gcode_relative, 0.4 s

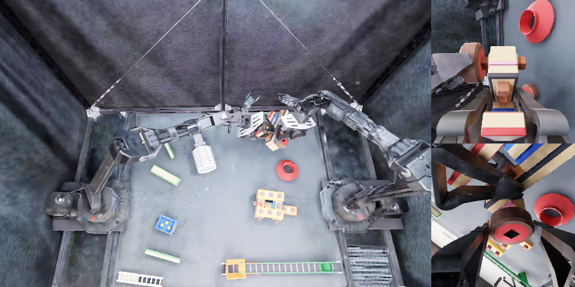R 205 -207 174, -26 43 -86, 28 -82 -50, 51. L 245 -178 145, -4 -86 -51, 2 51 -86, 31. Camera -188 18 1056, 40 2 -92, 0 -100 -2

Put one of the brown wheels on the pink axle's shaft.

T1 G91 G1 X-0.8 Y1.4 Z-7.4 A0.0 B0.6 C-0.1 S10.1
T2 G91 G1 X0.1 Y0.2 Z-0.4 A0.0 B0.0 C0.0 S0.0
